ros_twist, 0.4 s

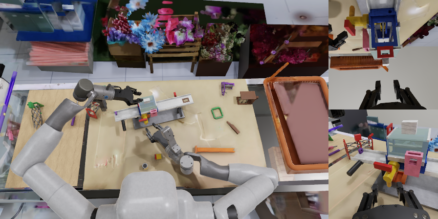R 392 20 106, 76 61 -21, 62 -79 -7, 36. L 498 62 234, 17 -78 -61, 98 22 0, 26. Camera 41 -40 1125, 40 -1 -92, -3 -100 -1

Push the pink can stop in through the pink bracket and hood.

right_twist: {linear: {x: 0.000, y: 0.000, z: 0.000}, angular: {x: 0.00, y: 0.00, z: 0.00}}
right_gripper: {position: 0.036}
left_twist: {linear: {x: 0.033, y: 0.064, z: -0.031}, angular: {x: 0.08, y: 0.06, z: 0.19}}
left_gripper: {position: 0.027}
